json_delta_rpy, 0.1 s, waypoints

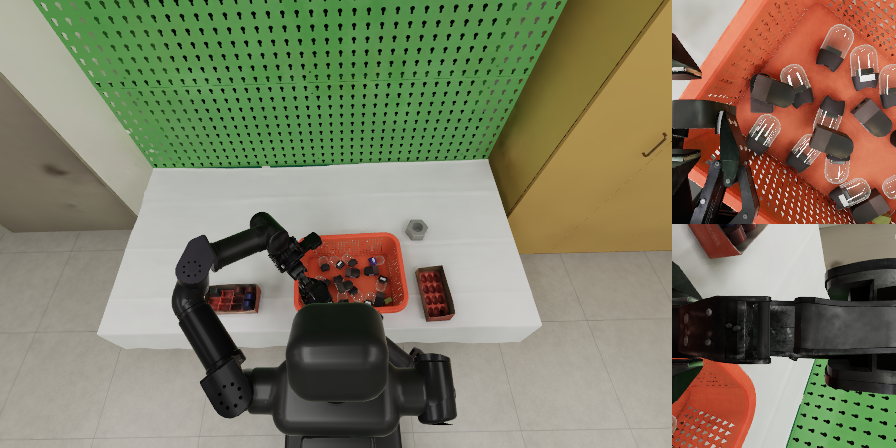R 394 128 182, 71 60 -37, 67 -74 7, 36. L 403 142 209, -10 -18 -98, -74 -64 19, 53. Camera -89 -21 1403, 53 3 -85, 1 -100 -2

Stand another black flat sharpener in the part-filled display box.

{"right": {"position": {"x": -0.1, "y": -0.1, "z": -0.1}, "grip": 0.00}, "left": {"position": {"x": -1.0, "y": -0.6, "z": -4.7}, "rotation": {"roll": 0.0, "pitch": -0.1, "yaw": -0.3}, "grip": 0.52}}
